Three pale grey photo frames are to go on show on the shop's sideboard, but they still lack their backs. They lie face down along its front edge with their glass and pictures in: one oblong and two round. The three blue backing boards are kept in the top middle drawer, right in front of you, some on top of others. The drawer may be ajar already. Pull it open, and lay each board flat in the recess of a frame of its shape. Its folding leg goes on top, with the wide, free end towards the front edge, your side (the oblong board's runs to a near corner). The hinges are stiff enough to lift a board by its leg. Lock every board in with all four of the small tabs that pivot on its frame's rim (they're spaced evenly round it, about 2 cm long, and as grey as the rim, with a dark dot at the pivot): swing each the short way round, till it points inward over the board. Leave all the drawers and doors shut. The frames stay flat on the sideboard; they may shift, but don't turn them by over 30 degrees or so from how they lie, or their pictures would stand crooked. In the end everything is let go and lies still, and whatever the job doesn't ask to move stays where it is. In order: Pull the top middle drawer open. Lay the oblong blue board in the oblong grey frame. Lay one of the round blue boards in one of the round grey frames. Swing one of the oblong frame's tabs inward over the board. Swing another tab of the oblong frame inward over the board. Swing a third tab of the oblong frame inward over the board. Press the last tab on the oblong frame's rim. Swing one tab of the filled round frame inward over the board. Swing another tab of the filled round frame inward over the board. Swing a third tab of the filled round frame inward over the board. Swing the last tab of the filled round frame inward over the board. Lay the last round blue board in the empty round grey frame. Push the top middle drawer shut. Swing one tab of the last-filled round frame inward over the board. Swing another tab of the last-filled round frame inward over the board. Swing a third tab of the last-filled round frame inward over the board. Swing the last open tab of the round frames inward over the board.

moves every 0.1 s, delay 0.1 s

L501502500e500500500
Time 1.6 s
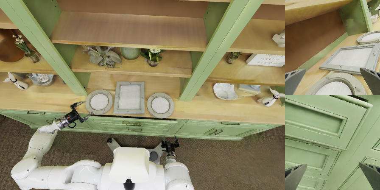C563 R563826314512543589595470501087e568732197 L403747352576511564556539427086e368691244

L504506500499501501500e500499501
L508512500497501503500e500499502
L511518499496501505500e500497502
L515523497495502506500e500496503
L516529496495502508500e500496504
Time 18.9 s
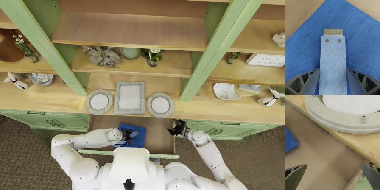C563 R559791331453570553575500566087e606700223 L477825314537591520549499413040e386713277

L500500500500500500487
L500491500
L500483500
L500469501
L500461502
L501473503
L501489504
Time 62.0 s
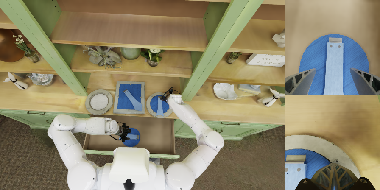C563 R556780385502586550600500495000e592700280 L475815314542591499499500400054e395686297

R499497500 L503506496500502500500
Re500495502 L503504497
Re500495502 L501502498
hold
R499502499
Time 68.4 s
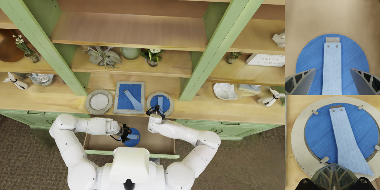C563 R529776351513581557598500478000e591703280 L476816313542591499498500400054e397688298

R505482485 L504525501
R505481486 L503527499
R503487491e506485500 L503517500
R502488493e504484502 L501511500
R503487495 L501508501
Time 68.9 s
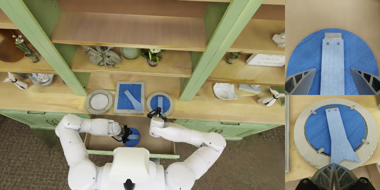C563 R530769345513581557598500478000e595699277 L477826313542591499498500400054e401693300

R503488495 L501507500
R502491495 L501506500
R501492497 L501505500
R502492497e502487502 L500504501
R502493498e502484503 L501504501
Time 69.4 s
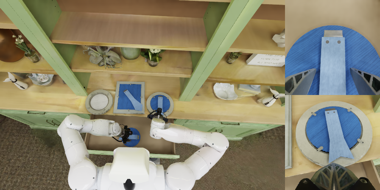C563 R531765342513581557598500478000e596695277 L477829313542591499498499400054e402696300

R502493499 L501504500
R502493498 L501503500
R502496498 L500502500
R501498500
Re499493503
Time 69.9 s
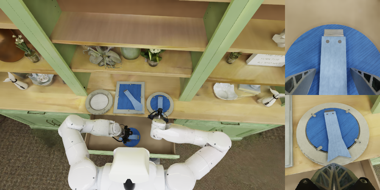C563 R531763341513581557598500478000e597691277 L477830313542591499498500400054e403697300

Re499493503
hold
hold
hold
hold
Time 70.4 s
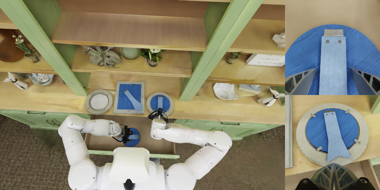C563 R531763341513581558598500478000e597690277 L477830313542591499498500400054e403696300

hold
L500501500500501500472
L500501500500501500472
L499500497499501500482
L498499499500500501487
L499499500500500501487
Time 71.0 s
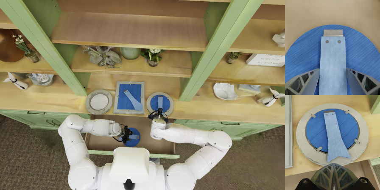C563 R531762341513581558598500478000e597690278 L477830313542591498497500400039e402696300

L500499499500500500487
L500491500
L499482500
L492471502500495500490
L485465504500491500490
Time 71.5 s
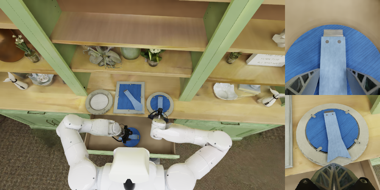C563 R531762341513581558598500478000e597690278 L476824313542591499499500400039e400693300

L489477503500494500490
L497491502
hold
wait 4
L493486501500495500490
L486473503500491500490
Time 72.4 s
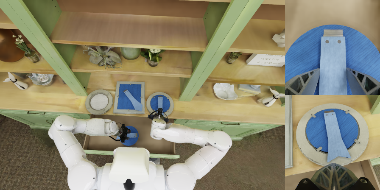C563 R531762341513581558598500478000e597689278 L472816314541591502506499400039e393686295

L485469505500490499490
Re499490503 L485469506501489499490
Re499488504 L484468506501488500490
R501498501 L487470506500490500490
R497507506 L486470508500489499490
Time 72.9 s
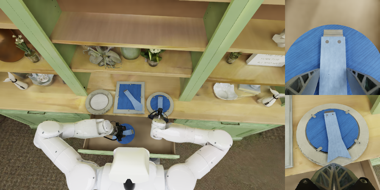C563 R531762342513580558598500478000e596688279 L464801316540591509525499403039e382679284

R493515513 L484469509501487499490
R494516514 L486474508501489499490
R494519514e487496515 L486474510501488499490
R493523516e485497517 L481472512501486500490
R496518514 L486477511501489500490
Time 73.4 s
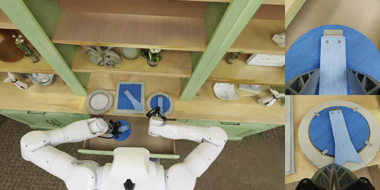C563 R527771348512581558598501478000e592690284 L456788320537591518546499411039e374676271

R497521515 L486479514501489499490
R494528517 L481479516501486499490
R497524513 L484483515501489500490
R503514507 L484484516501489500490
R506507506 L478483520501485500490
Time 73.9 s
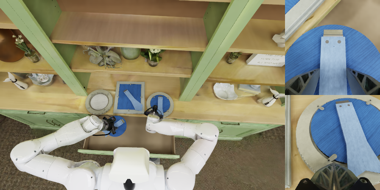C563 R525781354513581557598500478000e587692289 L448779326533591525563499422039e370677261

R506505504 L482487517501489500490
R507501506e499490503 L481490519501489500490
R508501508e499489503 L476490522501486500490
R508500507 L479491520501489500490
R505501507 L480494520501489500490
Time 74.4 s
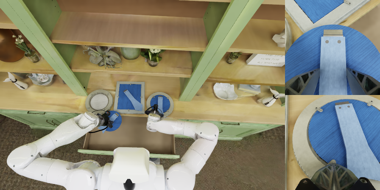C563 R527782357513581557598500478000e587691289 L438774336527591532578499437039e369678258

R502499510 L476495524500487500490
R502498510 L479495522501489501490
R502494506 L479496524501489501490
R502491504 L477498526500488500490
R502490504 L477499524501489500490
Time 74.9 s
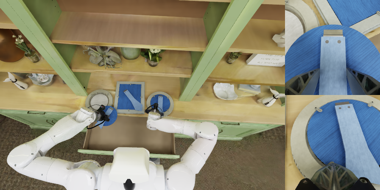C563 R526781359513581557598500478000e587691289 L428772347520591537589499455039e370676260

R506487492 L478501523501489500490
R510484480 L476503525500488500490
R508485480 L477502524500489501490
R507482482 L478503523500489501490
R507480483 L479504523500489501490
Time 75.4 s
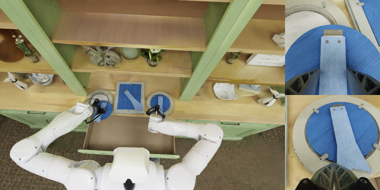C563 R529774351513581557598500478000e590688286 L418773358512591540597499474039e372675265

R506480484 L479504522501490501490
R504487491e504484497 L488503514501494500490
R503489494e503483499 L490503511500495500490e505495510
R505488495 L490503512500495501490e505495512
R505488494 L489502512500495501490
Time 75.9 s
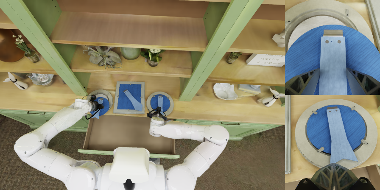C563 R530767346513581558598500478000e594683283 L411775366506591542599499486039e374673271

R504490495 L492502510500495500490
R503492496 L493502508500496500490
R503493497 L495501507500497501490
R503494497e500485501 L495501507
R502494497e499483501 L496501507501498500490
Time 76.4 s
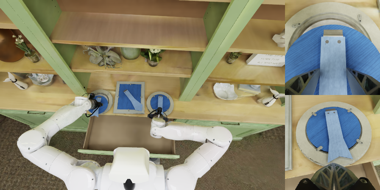C563 R531764343513581557598500478000e595681281 L408775369504591541600499492039e376673274

R503493498 L495502506501497500490
R502495498 L496502505
R503497499 L497500504
R503499499 L499500502
R503499500
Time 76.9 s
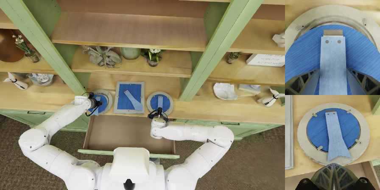C563 R531762342513581558598500479000e595678281 L407776371503591542600499495039e376673275

R503499500
R503500500
hold
hold
hold
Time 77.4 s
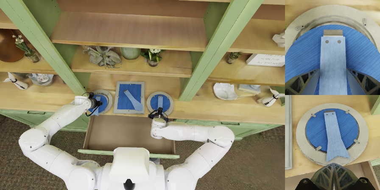C563 R532762342513581558598500478000e595677282 L407776371503591542600499495039e376673275

hold
hold
R496509510
R492518520
R493525524
R493528524
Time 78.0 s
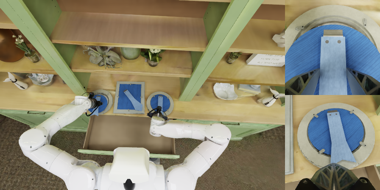C563 R529768349512581558598501478000e592679285 L407776371503591542600499495039e376673275

R496519515
R497520514
R495526518
R497524514
R500515507
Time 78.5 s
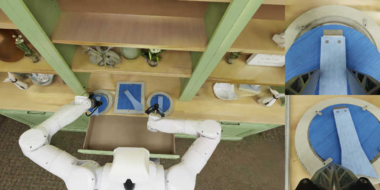C563 R527779357513581558598500478000e586683291 L407776371503591542600499495039e376673275

R500510504
R501506506
R501503508
R501501509
R499500509
